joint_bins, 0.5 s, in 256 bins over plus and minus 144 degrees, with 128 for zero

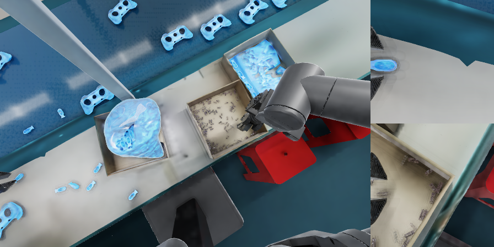R joints 108 -79 -75 -127 105 -58 5, 167 -444 44, 0 -1 -100, -48 88 -1, 23. L joints -29 61 -35 -73 -9 11 -73, 432 479 38, 5 -20 -98, -97 -26 0, 34. Camera 188 -196 701, 15 -7 -99, -49 -87 -1

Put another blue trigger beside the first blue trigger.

130 129 129 127 135 131 124 57 128 128 128 128 128 128 128 81
